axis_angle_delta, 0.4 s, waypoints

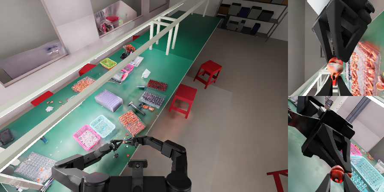R 377 125 98, -13 99 6, 78 6 63, 15. L 383 161 101, 50 -87 0, 3 1 -100, 6. Camera -76 -22 1215, 66 -1 -75, 1 -100 1

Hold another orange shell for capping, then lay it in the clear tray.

right position: 0.0 0.6 0.2; rotation: 0.02 -0.57 0.82 0.4; gripper: 1.2
left position: -0.1 -0.1 0.1; rotation: -0.32 -0.24 -0.92 0.3; gripper: 0.0
